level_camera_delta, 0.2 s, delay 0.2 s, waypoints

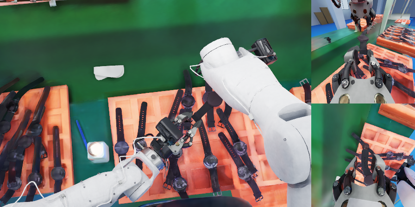R 235 1085 339, 33 93 14, 42 -2 -91, 42. L 109 1096 228, 72 1 70, 70 0 -72, 20. Camera 1280, 0 97 24, 100 0 0

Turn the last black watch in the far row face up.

R501506500500499501499 L500500500499500499481
